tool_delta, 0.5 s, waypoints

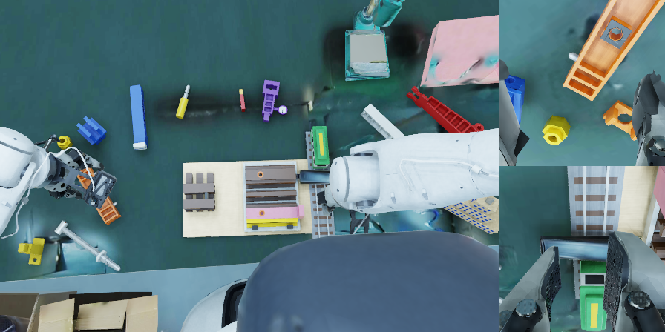R 187 925 164, 1 100 0, -100 1 -3, 26. L -364 940 224, 23 97 11, -46 20 -86, 67. Camera 1050, 0 97 26, 100 0 0

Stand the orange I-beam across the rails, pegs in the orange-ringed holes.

R500500500500500500499 L486522540474489552499
